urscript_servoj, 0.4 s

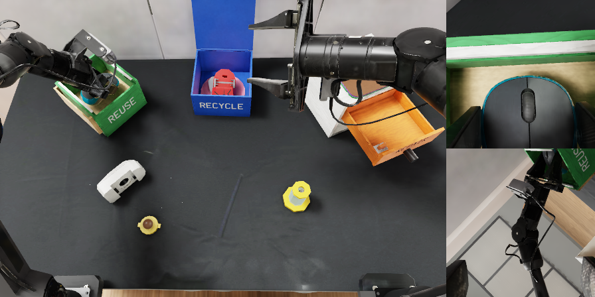R joints 15 90 -67 79 48 33, 366 -46 313, 38 86 -33, -71 4 -70, 75. L joints 10 126 -91 -34 45 74, 506 309 77, 38 -33 -87, -67 -74 -1, 59. Camera -1 -5 718, 44 3 -90, 0 -100 -3
servoj([0.2546, 1.5780, -1.1742, 1.3726, 0.8373, 0.5802]) # right
rq_move(65) # right
servoj([0.1682, 2.2055, -1.5964, -0.5888, 0.7830, 1.2898]) # left
rq_move(104) # left

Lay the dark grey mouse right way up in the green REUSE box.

rq_move(64) # right
servoj([0.1676, 2.2322, -1.5710, -0.6297, 0.7439, 1.3259]) # left
rq_move(133) # left
